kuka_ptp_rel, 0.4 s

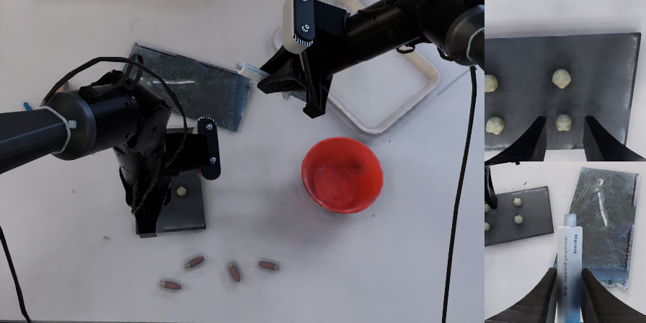R joints 3 120 -84 53 64 -103, 392 -58 112, -2 71 -70, 100 -4 -7, 16. L joints -42 108 -61 -3 45 47, 256 91 27, 0 -1 -100, -100 -10 0, 28. Camera 4 8 704, 41 -5 -91, 2 -100 6

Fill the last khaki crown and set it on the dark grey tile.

R: PTP_REL {A1 3.79, A2 -1.54, A3 -0.03, A4 -7.33, A5 -0.93, A6 15.86}
R: GRIP(0.0)
L: PTP_REL {A1 6.51, A2 -6.88, A3 4.99, A4 -0.23, A5 1.99, A6 6.61}
L: GRIP(28.1)
